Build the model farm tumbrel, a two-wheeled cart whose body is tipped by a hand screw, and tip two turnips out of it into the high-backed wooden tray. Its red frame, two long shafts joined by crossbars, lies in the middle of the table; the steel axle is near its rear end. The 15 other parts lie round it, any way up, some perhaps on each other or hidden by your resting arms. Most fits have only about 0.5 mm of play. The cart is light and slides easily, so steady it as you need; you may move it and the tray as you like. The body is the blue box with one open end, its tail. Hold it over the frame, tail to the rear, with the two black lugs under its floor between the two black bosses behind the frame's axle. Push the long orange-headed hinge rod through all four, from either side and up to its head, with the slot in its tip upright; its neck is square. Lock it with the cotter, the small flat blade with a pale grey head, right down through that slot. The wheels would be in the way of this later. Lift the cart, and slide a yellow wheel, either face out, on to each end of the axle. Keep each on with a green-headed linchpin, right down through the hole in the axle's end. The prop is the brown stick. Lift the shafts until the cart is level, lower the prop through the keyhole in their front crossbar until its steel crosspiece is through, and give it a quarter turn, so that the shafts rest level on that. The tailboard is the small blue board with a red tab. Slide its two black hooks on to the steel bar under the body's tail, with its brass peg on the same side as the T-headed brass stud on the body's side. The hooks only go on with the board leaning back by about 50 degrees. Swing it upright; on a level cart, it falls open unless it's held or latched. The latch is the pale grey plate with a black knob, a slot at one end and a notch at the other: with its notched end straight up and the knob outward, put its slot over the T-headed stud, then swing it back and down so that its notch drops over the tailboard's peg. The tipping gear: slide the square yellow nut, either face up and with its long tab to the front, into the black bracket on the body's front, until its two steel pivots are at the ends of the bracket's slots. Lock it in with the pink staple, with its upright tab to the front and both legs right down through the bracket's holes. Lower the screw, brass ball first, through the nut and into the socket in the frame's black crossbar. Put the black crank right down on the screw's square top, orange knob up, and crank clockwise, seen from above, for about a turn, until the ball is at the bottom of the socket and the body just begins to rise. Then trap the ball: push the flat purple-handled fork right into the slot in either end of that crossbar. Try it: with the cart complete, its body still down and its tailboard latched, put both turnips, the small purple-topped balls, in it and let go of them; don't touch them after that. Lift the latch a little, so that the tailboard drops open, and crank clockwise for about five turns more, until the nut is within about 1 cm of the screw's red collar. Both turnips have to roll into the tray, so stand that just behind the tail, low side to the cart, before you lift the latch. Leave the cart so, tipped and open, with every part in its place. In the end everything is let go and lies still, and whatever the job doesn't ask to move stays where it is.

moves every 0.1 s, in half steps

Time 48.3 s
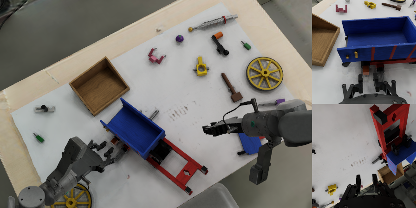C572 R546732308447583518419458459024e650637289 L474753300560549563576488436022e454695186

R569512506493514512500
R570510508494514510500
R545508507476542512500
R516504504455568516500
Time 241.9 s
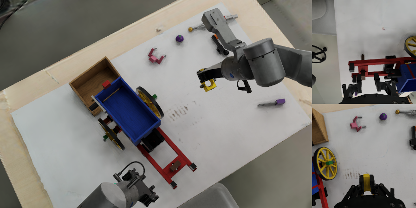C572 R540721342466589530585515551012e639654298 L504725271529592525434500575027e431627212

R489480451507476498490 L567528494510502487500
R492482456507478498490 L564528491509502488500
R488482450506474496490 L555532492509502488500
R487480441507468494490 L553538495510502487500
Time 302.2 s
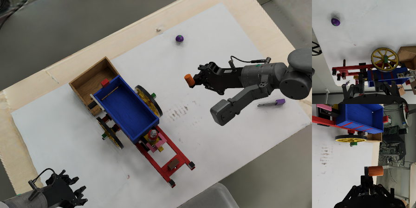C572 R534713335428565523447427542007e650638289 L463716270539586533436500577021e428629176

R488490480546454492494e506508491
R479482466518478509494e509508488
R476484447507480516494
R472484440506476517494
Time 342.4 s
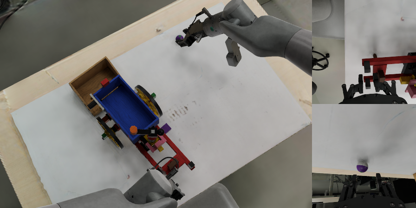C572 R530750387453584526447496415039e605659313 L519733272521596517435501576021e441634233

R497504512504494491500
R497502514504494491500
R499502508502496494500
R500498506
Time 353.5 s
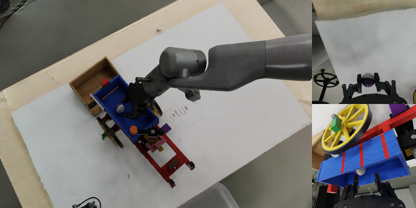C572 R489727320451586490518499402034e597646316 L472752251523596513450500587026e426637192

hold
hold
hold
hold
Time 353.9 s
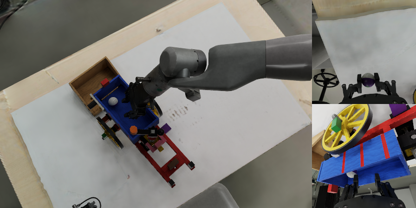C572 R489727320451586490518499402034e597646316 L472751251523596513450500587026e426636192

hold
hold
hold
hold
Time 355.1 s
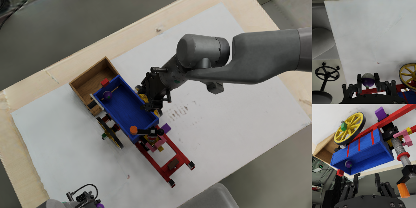C572 R502707320457590497513502401034e608636315 L474726257523597512449502586026e427626189

R547412506506504496500e542440487 L511394558504498501490
R547412506506504496500e539434483 L512400563
R550412509509506495500 L511404569504496501490
R536434506509506495500 L512422567
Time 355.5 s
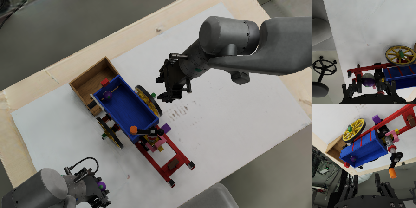C572 R512691321461592501509505401034e616625312 L477706269523597513447502585026e429618195

R523454503506504496500 L510440562504496501490
R519462501e512456485 L509450558
R512474503503502499500e510454487 L507466537
R506488507 L509472542500496500490
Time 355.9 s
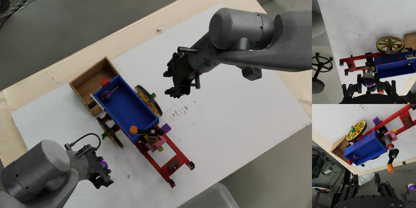C572 R516684321463593504507507400034e619619310 L479697279522597514445501583026e432614202

L514470557498494499490
L518468568500496500490
Re497468492 L511482543e522474537
Re496460490 L512494546500496500490e523478539
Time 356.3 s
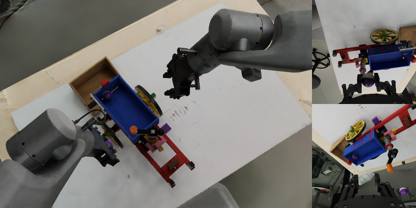C572 R516684321463593504507507400034e618616310 L482693289522596514442502582026e436610212

R502498505 L512494563502494501490
L519496572502494501490
L512500546
Re494466489 L513514544e526496543
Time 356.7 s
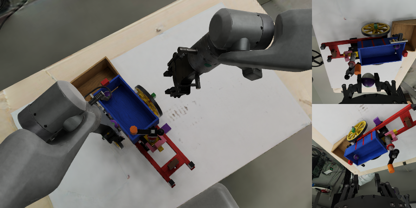C572 R516684321463593504507507400034e618613309 L485692300521596515440501580026e441609222

Re493460486 L515528555499496497490e532502556
R502498505 L515534564498494499490
R501498503 L510524540
L513534533
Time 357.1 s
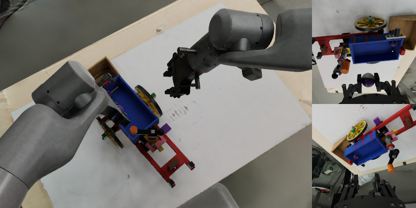C572 R516684321463593504507507401034e617608307 L487697310521596515437502578026e446611231

Re494472489 L512548541500498500490
Re493466486 L515560545
R502498505 L510540530
L508546523500498500490
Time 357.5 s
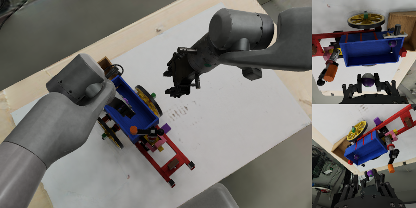C572 R516684321463593504507508401034e616604305 L489706318521597516437501577026e450617239

L507554524
Re495482491 L510558519
Re495480491 L506546517
L504530510501498498490
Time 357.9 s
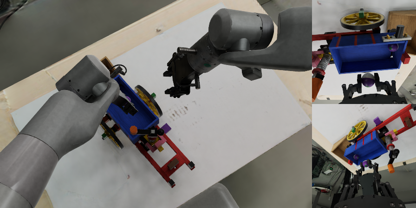C572 R516684321463593504507508401034e616602305 L490716321521597516436501577026e452623243

L505524509
L505524509e510512513
L506524507
L502522505
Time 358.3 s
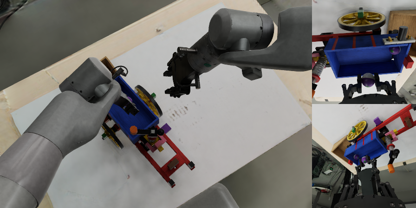C572 R516684321463593504507508401034e616602304 L491720323521596516436501576026e453625244

L502518505
L502516505
L503514503
L503516503
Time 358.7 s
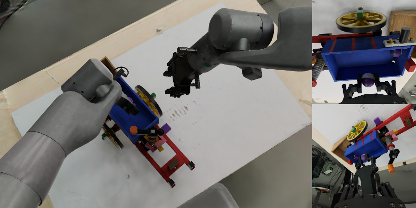C572 R516684321463593504507508401034e616602304 L491723323521596516435502576026e454627245

L502516505
L501510503
L502504501
hold
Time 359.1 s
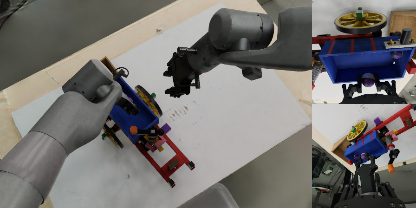C572 R516684321463593504507508401034e616602304 L491724324521596516436502576026e454628246

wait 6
L500514500
L498526499
L497534497
L498534499
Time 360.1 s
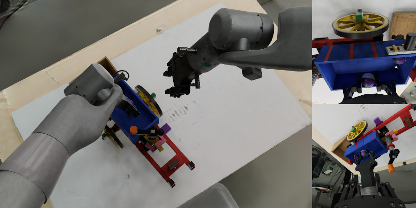C572 R516684321463593504507508401034e616602304 L491729324522596516436501576026e454631246

L501530498
L501528498
L498522499
L499516497
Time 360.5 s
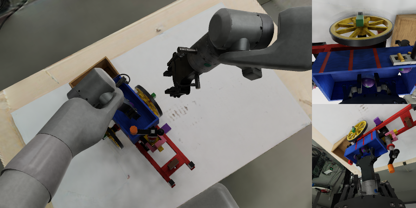C572 R516684321463593504507508401034e616602304 L491734324522596516436502576026e455634247

L498510499
L498508499
L498504499497500501514
L498502499497500501509e498512499
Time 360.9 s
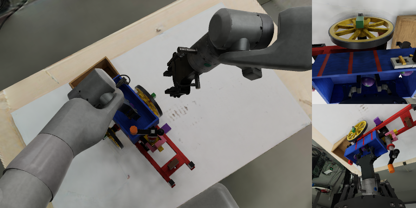C572 R516684321463593504507508401034e616602304 L491735324521597516436502577031e455635248

L498500499499500502505e495510496
hold
hold
hold
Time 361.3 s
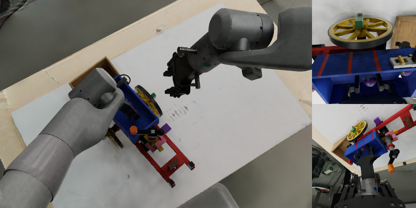C572 R516684321463593504507508401034e616602304 L491735324521597515436502577034e455636247

L499494497
L499490497
L498478499
L496470500
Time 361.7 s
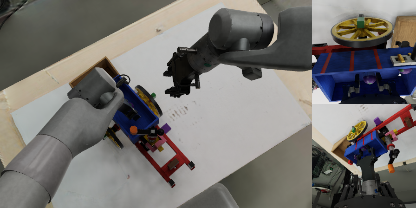C572 R516684321463593504507508401034e616602304 L491733323521597515436502576034e454634247

L494462500
L494456498
L480464501499500504493
L466476504495500507493
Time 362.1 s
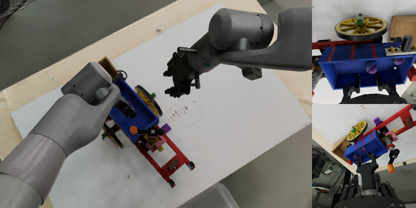C572 R516684321463593504507508401034e616602304 L488726322520597514436502577030e454630246

L445476504494500510495
L435470506494500510500
L457478506497500507500
L461486506497500507500
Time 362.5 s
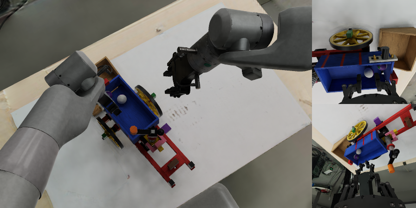C572 R516684321463593504507508401034e616602304 L478722322514599509436502577028e455626246

L456488502495500507500
L452484507497498507500e500498500
L461486506498500506500
L479494505
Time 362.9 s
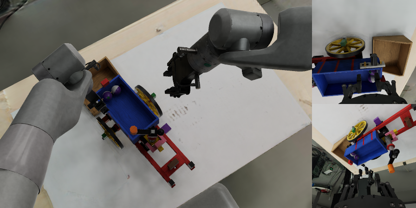C572 R516684321463593504507508401034e616602304 L470720323511599507436502577028e456626247

L482504502499500504500
L483508500496500505500
L485508500
L487508501
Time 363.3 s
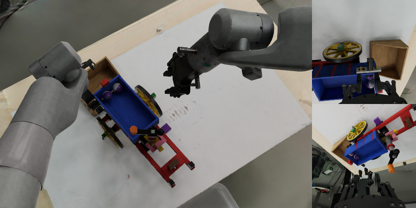C572 R516684321463593504507508401034e616602304 L467721323508600505436501576028e457626248

L487508501499500504500
L487508501
L489506500497500503500
L491506501
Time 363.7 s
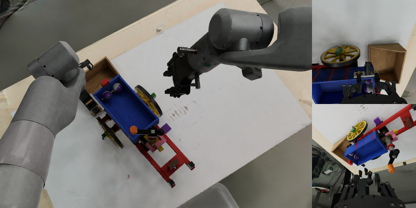C572 R516684321463593504507508401034e616602304 L465722323506600504435501576028e458627248

L496502500e496512499
L498502499e493510497
hold
hold
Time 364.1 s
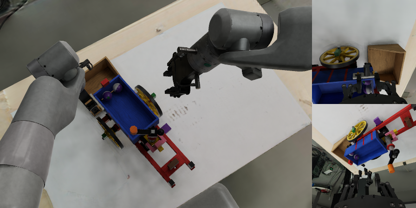C572 R516684321463593504507508401034e616602304 L464723323506600504436501577028e457629248

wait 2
L500510500
L502520501499500497500
L502526501
L502526501
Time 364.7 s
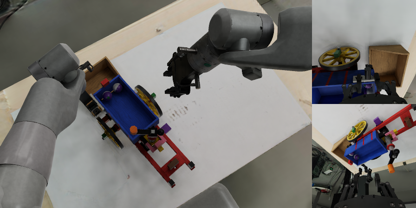C572 R516684321463593504507508401034e616602304 L465726323507600503435503576028e458632249

L500524500500502500493
L499522502500502500493
L497514501499500502495
L500510500
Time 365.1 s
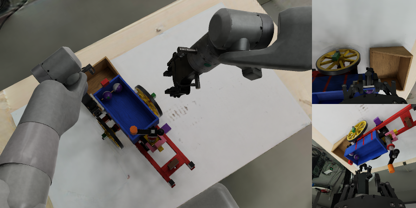C572 R516684321463593504507508401034e616602304 L465730324508600503436503577021e459634250

L499510502
L497510501
L498508499
L497502501502500501485
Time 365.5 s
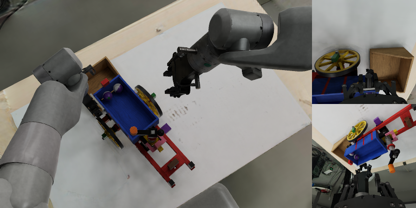C572 R516684321463593504507508401034e616602304 L465731324507600503436503577017e459635250

L499502502502500501485
L501500498500500500492
L501500498500500500493
L500500500500500500493
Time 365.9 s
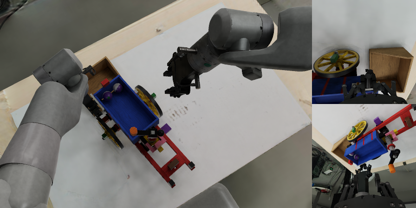C572 R516684321463593504507508401034e616602304 L465731324507600503436502577014e458635249

L500498500508500507490
L499496502515500512490
L501494496517502516490
L501494496519502516490
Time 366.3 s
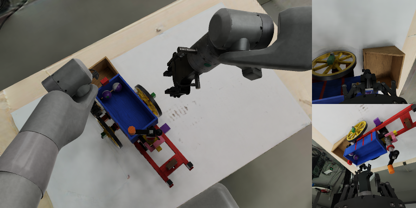C572 R516684321463593504507508401034e616602304 L464731325497599515436487576014e453633246

L505494493519502516490
L504494495521500517490
L504494495517500516490
L505496493513502511490
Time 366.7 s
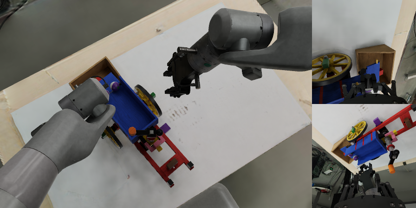C572 R516684321463593504507508401034e616602304 L464729324485595528439468573014e448633241

L503498497507502505490
hold
hold
hold
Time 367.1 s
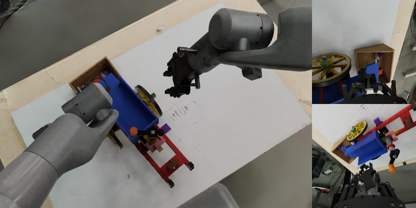C572 R516684321463593504507508401034e616602304 L465729324484594530440466572014e447634240

hold
hold
hold
hold
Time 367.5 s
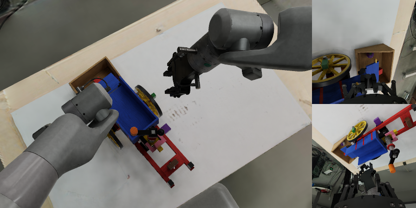C572 R516684321463593504507508401034e616602304 L465729324484594530440466572014e447634240

hold
hold
hold
hold
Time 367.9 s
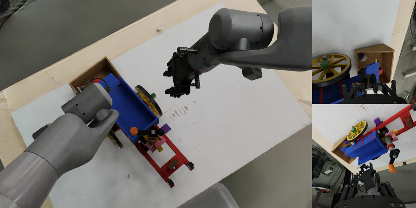C572 R516684321463593504507508401034e616602304 L465729324484594530440466572014e447634240

hold
hold
hold
hold
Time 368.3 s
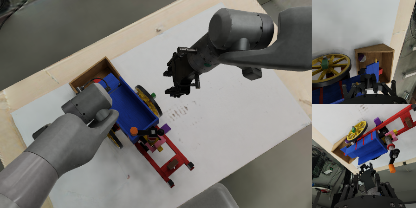C572 R516684321463593504507508401034e616602304 L465729324484594530440466572014e447633240

hold
hold
L501504498490500492490
L501506498480500481490
L497506503476500480490
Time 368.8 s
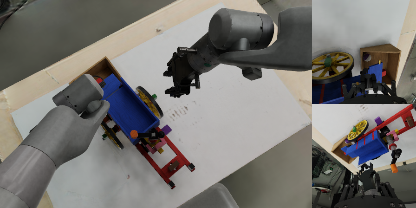C572 R516684321463593504507508401034e616602304 L465730323493598521437480575014e450632242

L494506504477498482490
L494506504480498486490
L496506505482500486490
L497504503490500494514
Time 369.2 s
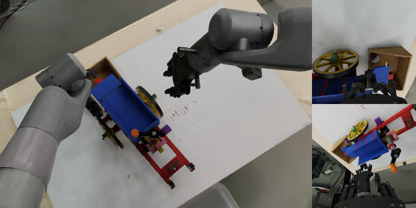C572 R516684321463593504507508401034e616602304 L465731323505600506436498577014e456633248

L497502503498500499508
L498502499500500500505
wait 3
L500496500
L500490500
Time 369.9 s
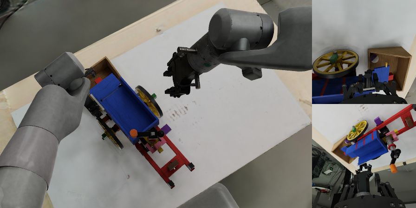C572 R516684321463593504507508401034e616602304 L465731324505600506436499577021e457633248

L500480500
L498470499
L497460501
L499454502
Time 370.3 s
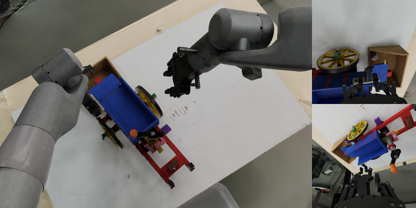C572 R516684321463593504507508401034e615602305 L465725323505600505436499577021e455630247

R487504484501496498500 L494466489
R474508468500494496500 L486480475
R463512453500494496500e448476501 L480486464
R457514446500494496500e440474500 L478484459
